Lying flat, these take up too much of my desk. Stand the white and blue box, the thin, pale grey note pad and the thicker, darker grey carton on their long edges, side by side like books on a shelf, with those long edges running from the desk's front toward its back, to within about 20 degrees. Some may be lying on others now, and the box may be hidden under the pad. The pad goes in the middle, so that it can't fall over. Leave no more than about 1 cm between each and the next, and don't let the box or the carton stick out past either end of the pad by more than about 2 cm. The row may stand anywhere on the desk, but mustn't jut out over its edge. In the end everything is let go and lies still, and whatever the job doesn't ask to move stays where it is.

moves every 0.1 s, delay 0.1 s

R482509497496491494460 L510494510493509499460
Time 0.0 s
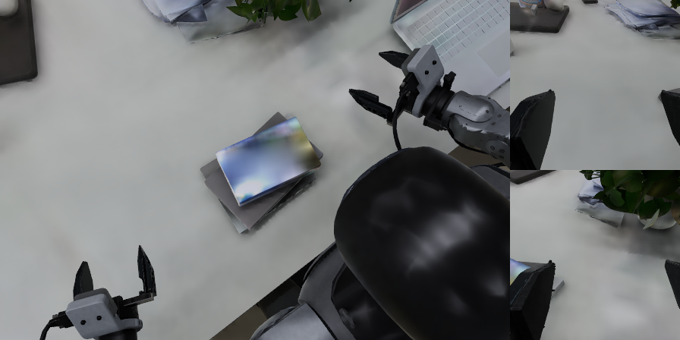C576 R545644329427535559563500577080e611627270 L446646256476529593596495526080e494653207

R464518495492482489460 L520488520486518497460
R457525490487476484460 L529487528481525496460
R463529488484477483460 L532492529481525494460
R472528485484477482465 L533499528480525494464
R478525483484477482481 L532503528480525494481e463460508
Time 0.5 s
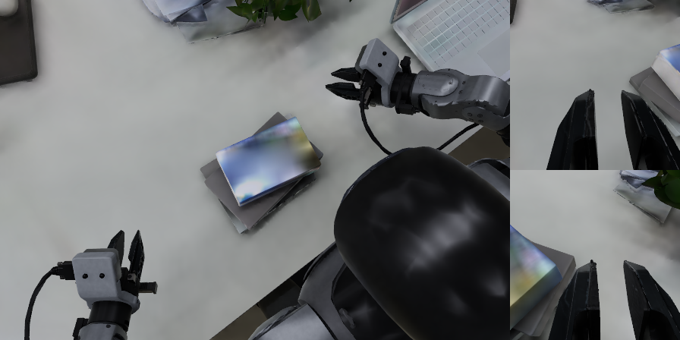C576 R530650327421552533538499593010e607624291 L455641265503550587600497498010e481643206

R487522480484477481500 L532509527480525493500e467461514
R492520479484477481500 L532514527480524492500
R500517478485477480500 L532519528480524493500
R506513478486477480500 L531524526478524494500
R514509479487477480500 L530531524477523495500
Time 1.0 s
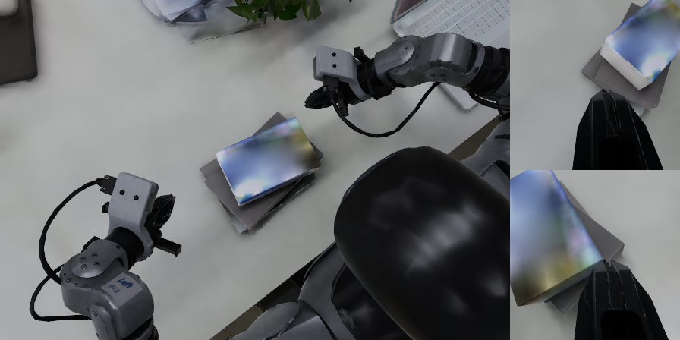C576 R522656318432573491501513599000e595618307 L470644278537570561591485461000e467629215

R517505479488478481500 L528535523477522495500
R518501483491482485500 L523533519481518496500
R516499487493487488500 L515528515485513498500
R510498494496493494500 L505515508492506500500e499494518
R504497501499498497500 L499504505498502501500e499492507
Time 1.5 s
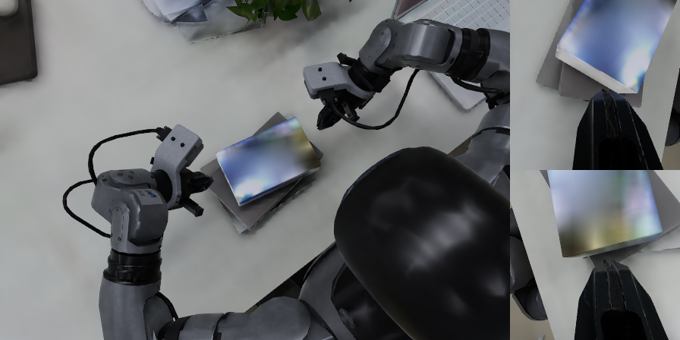C576 R528657309457582462477531592000e588614312 L482656286555579526575466443000e463625233

R501497504 L497497503
R499496505 L498494505
R498495505 L496493506503499501500
R498495505 L496492506503499502500
R498496504 L497494505
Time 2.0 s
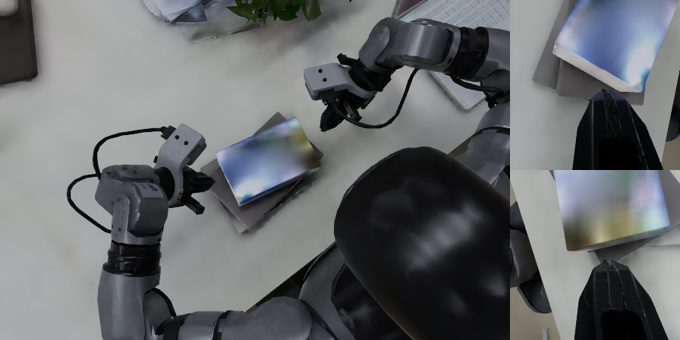C576 R529657309459582460476532592000e587614313 L482658286556580523574465442000e463623234

R499498502 L498496503
R499498502 L499497502
R499498501 L499498501
hold
hold
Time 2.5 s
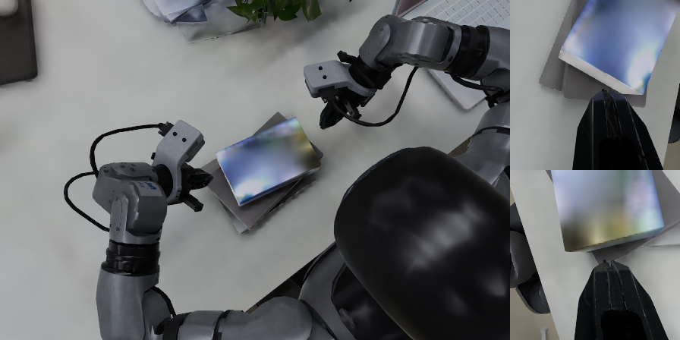C576 R529657309459582461477532592000e587614313 L481656287555580525575467442000e463623234

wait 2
R497517500 L503516502
R494533500500499500500 L506533504500499500500
R493541499 L507539505
R495537498 L506534505
R496525498 L504522505
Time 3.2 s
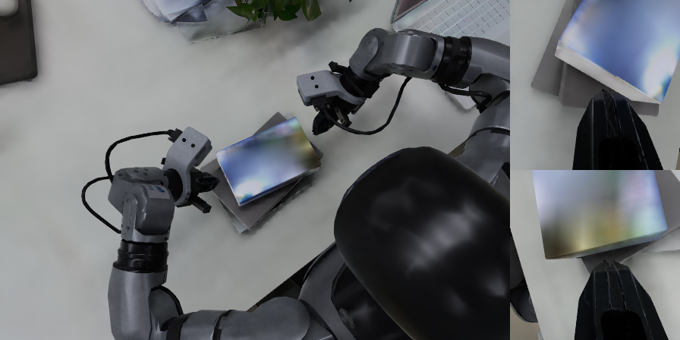C576 R526666309458582461476532592000e586619313 L484666288555580525575466443000e464628235

R497517497 L504516503
R495509496 L506508503
R493505494 L509505503
R489501492 L513500504
R486497492 L517496506
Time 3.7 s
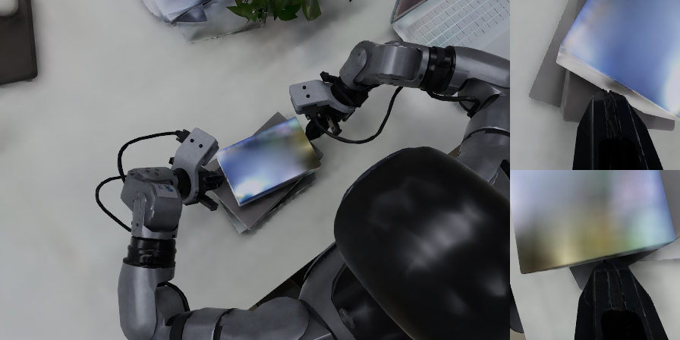C576 R524671309458583462477531592000e583623313 L485671290554580526576467444000e465631236

R489495492 L514495505
R491494491498498502500 L514494503501503497500
R492485490498496504500 L514486502502505496500
R491477490498496504500 L514478502502505496500
R491479490497496505500 L514481501501505496500
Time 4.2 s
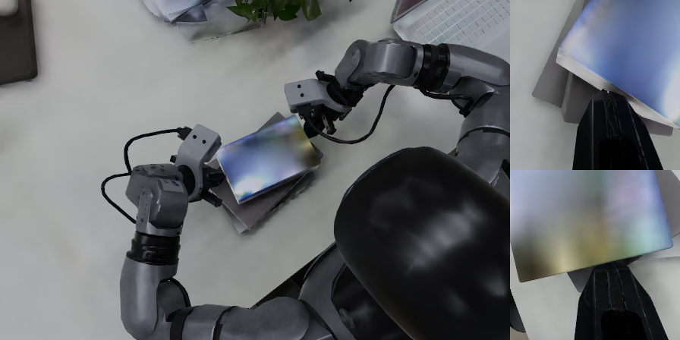C576 R523669310461585465481529594000e581623314 L486669291550583527579470447000e465631237

R491487488497496505500 L514489500501505495500
R492492488497495505500 L514495500501505495500
R491494489497495505500 L514496501501505495500
R492494489497495505500 L514496501501505495500
R491494489497495505500 L514497500501505496500
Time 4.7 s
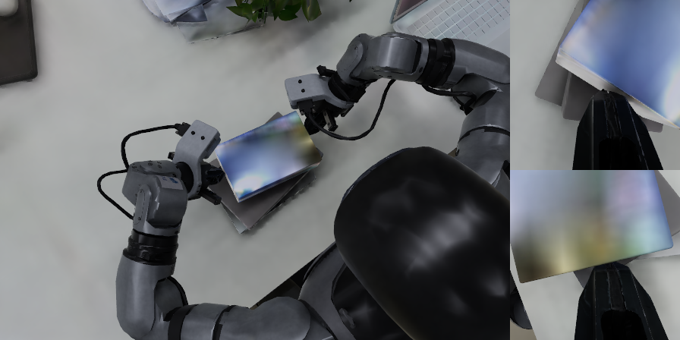C576 R523667310461585465481529594000e581621314 L486666291550583527579469447000e465629238

R491495489497496505500 L513497501501505496500
R491495489497496505500 L513497501501505496500
R491495490497496505500 L513497501501505496500
R491494490497495505500 L513497501501505496500
R491494489497495505500 L513497501501505496500
R491488489505492510500 L513490501510507500500
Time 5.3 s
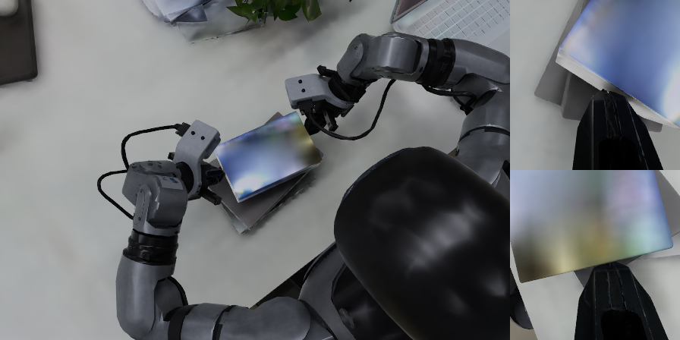C576 R523667310461585465481530594000e581621314 L486666291550583527579469448000e465630237

R491481490514489515500 L514483500519509504500
R488477490520485518500 L511479501526510508500
R484477491521483518500 L507478503528509509500
R476480494520481517500 L500480503527506510500
R470482496520480517500 L496480504527504511500
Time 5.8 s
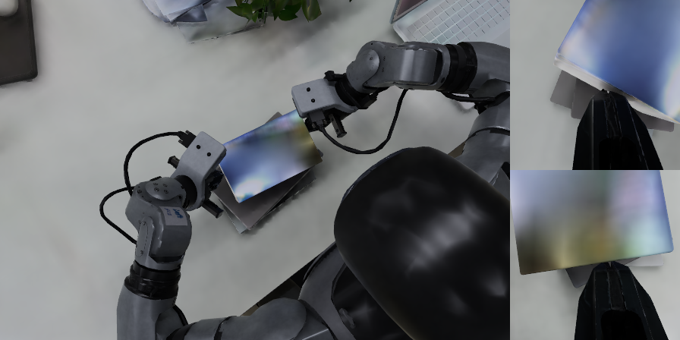C576 R522661310452586480467504594000e585619313 L485662290542579544579492439000e465632228

R463485498519478516500 L489482504525502512500
R461488497518476514500 L486482505525500513500
R458490498517475513500 L483483505524499514500
R457492499517475513500 L482483505523498514500
R455495499517474513500 L480485506522498516500
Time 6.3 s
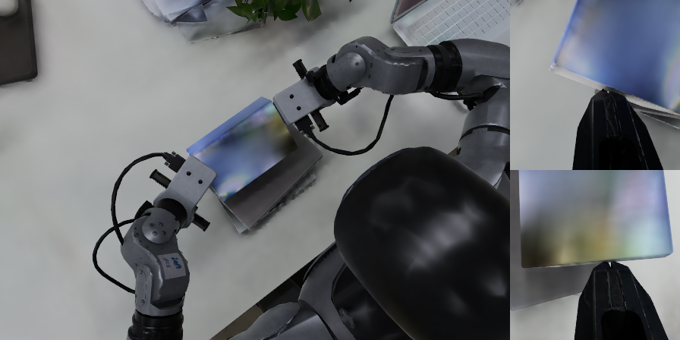C576 R508656315442581491446470579000e580618315 L475658289524569568581525447000e469634214

R455496499517474513500 L479486506521497517500
R454500499517474513500 L479492505520497518500
R454503498518474513500 L480497504519496518500
R456509497519475513500 L481504504518496519500
R458512496519475514500 L482508505517497521500
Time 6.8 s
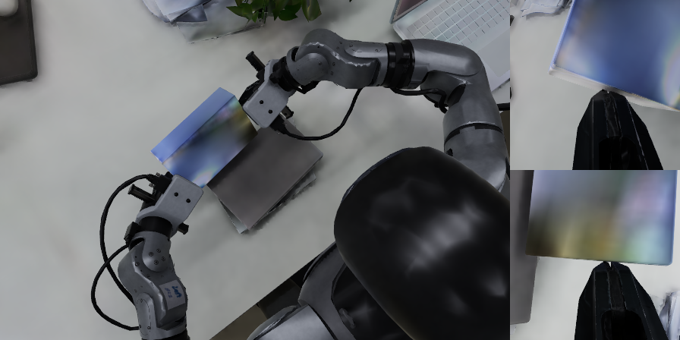C576 R490657320432573493433444549000e568622317 L462658289499553585576556466000e476638206

R461517495519477515500 L486514505515498523500
R464520494520478516500 L490520504514499523500
R473526491521481516500 L497528503513501524500
R480530489521483516500 L503535502513503524500
R489529486514487512500 L510535502508505516500
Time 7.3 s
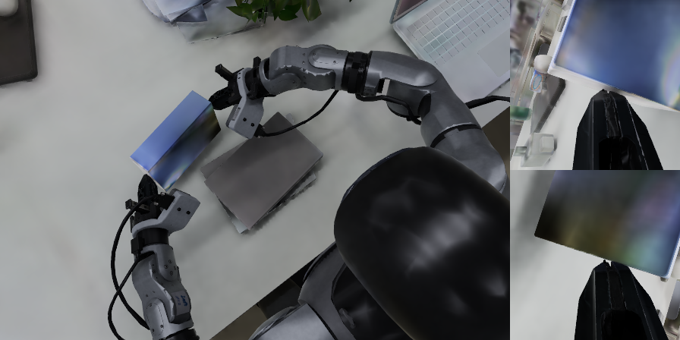C576 R477667323421561496439422511000e557628314 L451666290476529592553584487000e481644205

R494528487507492506500 L514532502504506508500
R495515484501494503500 L515519503502505502500
R496506486500495502500 L515509503502505500500
R498503490498494501500 L509503500501505498500
R500504496498495500500 L503503497501505498500
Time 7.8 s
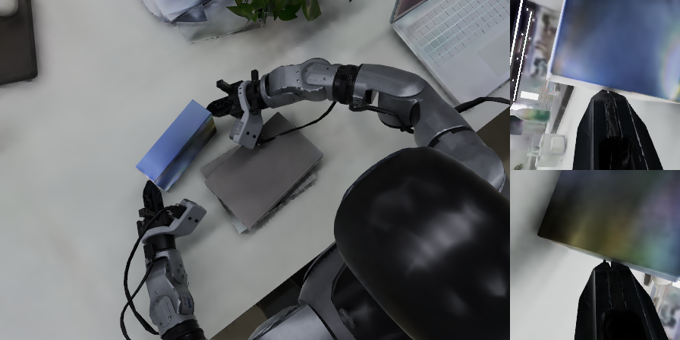C576 R475674324416555498445416499000e554631312 L451674290473521594541591491000e483647208

R503503500498495500500 L499503492500504498500
R506501505499497500500 L496503487500502497500
R507499508495502496500 L495499485495503488500e496491493
R508498508490505492500 L496496485491506478500e491487493
R507492506485509490500 L497490488488508472500
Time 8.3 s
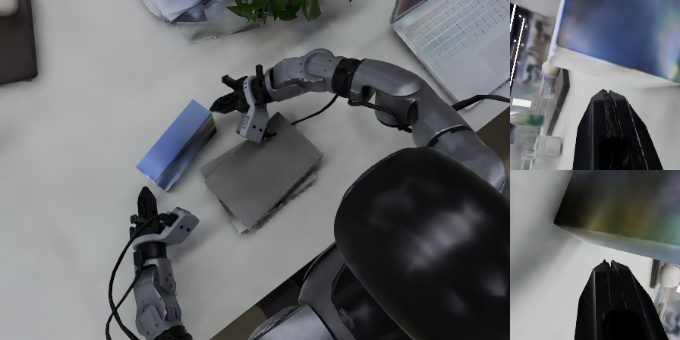C576 R478676326419558495442419502000e553630312 L448675286480526594546588485000e480644208

R506488506483510490500 L499486491488509470500
R506486505483510490500 L501484495488508469540
R505485503483509490500 L502484496488508469540
R505484503483510490500 L503486497487508469540
R504484502483510490500 L504488497486508468540
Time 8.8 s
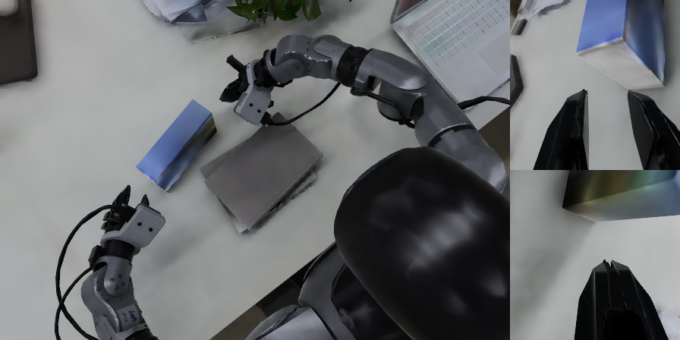C576 R483673331429571493431434530000e554628314 L447667284507547588572558463036e473637209

R503485500483510490500 L506490498485508468530
R503486500484510490500 L507492498484508468515
R502489499484510490500 L508497499484508469500
R501491498484510490500 L509501500484508469500
R498494497489506493500 L508506498488505478500
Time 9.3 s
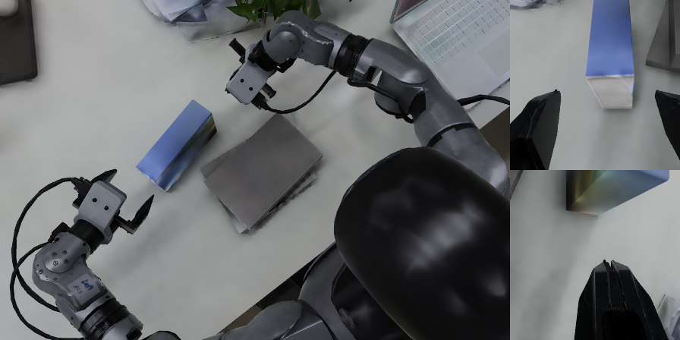C576 R486669333440579486429456554000e553625314 L448660286540553574582516444071e467632220

R498497496494503497500 L504508495492502488500
R497498496 L503507494496501496500
R497497496 L502504498
R496498496 L503503499
R496497495 L502503499
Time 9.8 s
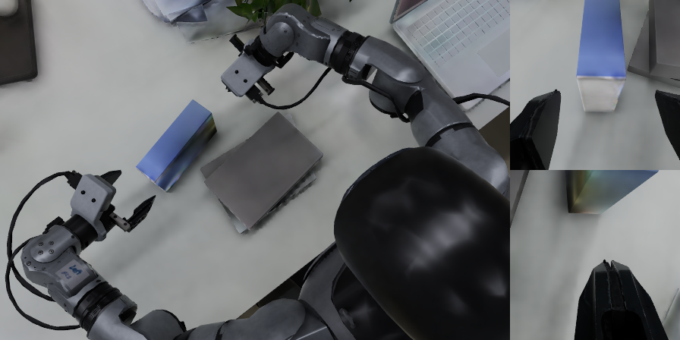C576 R487668333443581484430463561000e551624314 L449661286550553569581500442071e465632227

R497498496 L502501500
R498498497
hold
hold
hold
